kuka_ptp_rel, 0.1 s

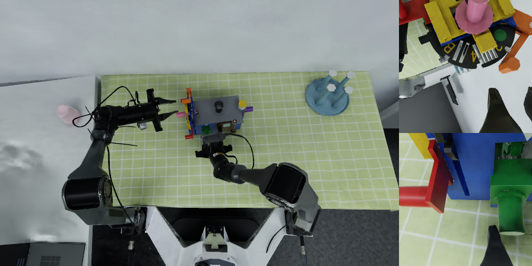R joints 62 112 -49 77 -29 -34, 292 13 34, 66 24 -71, 21 -97 -14, 33. L joints 5 92 -60 -74 61 -46, 368 138 221, 38 -81 -45, 89 20 40, 28. Camera -4 -1 999, 33 5 -94, 0 -100 -6

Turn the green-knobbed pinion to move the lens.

R: PTP_REL {A1 0.88, A2 -1.66, A3 0.97, A4 1.97, A5 -0.29, A6 -1.53}
R: GRIP(32.1)
L: GRIP(28.1)
